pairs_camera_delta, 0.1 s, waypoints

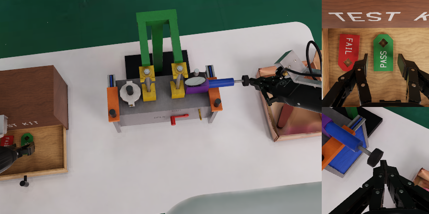R 257 -70 867, -50 -24 83, 71 -66 24, 0. L -424 122 960, -5 -7 100, 99 -11 4, 51. Camera 980, 0 -34 -94

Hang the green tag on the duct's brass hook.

R: position x=+1 y=+0 z=+0 rotation rx=-0.2 ry=-0.6 rz=-0.4 | L: position x=+2 y=+0 z=+10 rotation rx=+0.0 ry=+0.1 rz=+0.0 grip=+1
